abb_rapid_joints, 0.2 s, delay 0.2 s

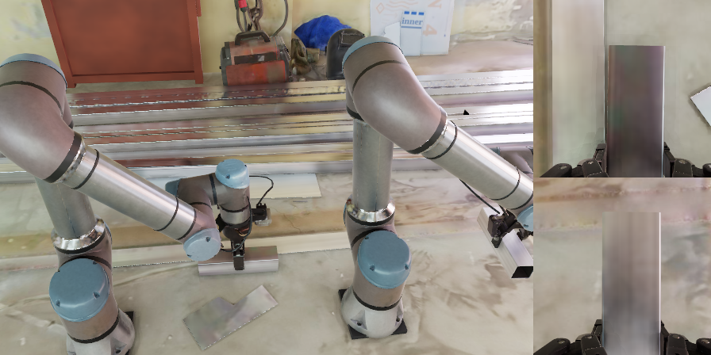R joints -5 -97 132 -125 -89 89, 98 -712 102, 0 1 -100, -8 -100 -1, 52. L joints 9 -89 138 -140 -90 191, 187 -10 33, 0 0 -100, -100 2 0, 56. Camera -624 13 1000, 76 -9 -64, -12 -99 0
T_ROB_R: MoveAbsJ [-5.4,-96.6,131.6,-124.8,-89.5,89.5], vmax, fine, tool0;
T_ROB_R: g_MoveTo 51.6;
T_ROB_L: MoveAbsJ [8.9,-89.1,138.4,-139.8,-90.3,190.8], vmax, fine, tool0;
T_ROB_L: g_MoveTo 56.2;

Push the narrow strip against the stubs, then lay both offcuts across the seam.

T_ROB_R: g_MoveTo 11.0;
T_ROB_L: MoveAbsJ [11.9,-87.6,136.9,-139.8,-90.3,193.8], vmax, fine, tool0;
T_ROB_L: g_MoveTo 56.7;
